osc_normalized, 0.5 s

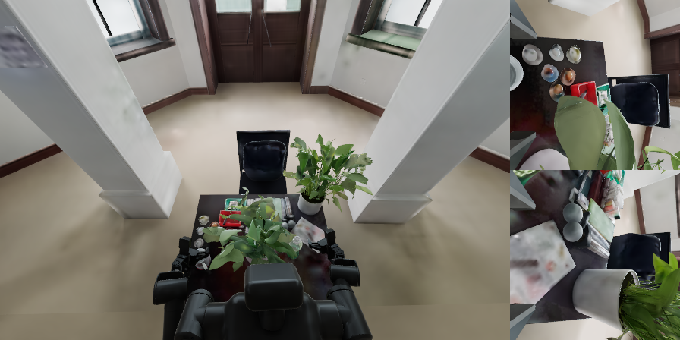R 427 -302 124, 80 29 -53, 33 -94 -3, 107. L 349 345 226, 77 -19 -61, -24 -97 0, 107. Camera -48 28 1284, 65 1 -76, -1 -100 -3

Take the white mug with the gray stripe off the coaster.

[-0.363, 0.236, 0.049, 0.063, -0.165, 0.150, -1.00, -0.114, 0.094, -0.252, 0.020, 0.079, -0.016, -1.00]
